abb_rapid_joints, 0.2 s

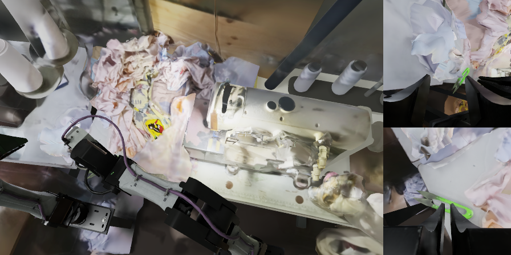R joints 73 120 86 -4 7 6, 173 255 83, 33 71 -62, 91 -42 0, 8. L joints 82 107 73 -84 60 65, 162 487 130, 83 -35 -43, 12 -65 75, 50. Camera 7 -95 867, 39 9 -91, 21 -98 0
T_ROB_R: MoveAbsJ [73.4,120.4,86.0,-4.2,6.6,5.5], vmax, fine, tool0;
T_ROB_R: g_MoveTo 7.9;
T_ROB_L: MoveAbsJ [82.1,106.7,72.5,-83.9,60.3,65.1], vmax, fine, tool0;
T_ROB_L: g_MoveTo 50.4;

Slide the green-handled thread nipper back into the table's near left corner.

T_ROB_R: MoveAbsJ [72.6,108.7,81.4,-14.1,5.2,4.3], vmax, fine, tool0;
T_ROB_R: g_MoveTo 40.1;
T_ROB_L: g_MoveTo 50.5;
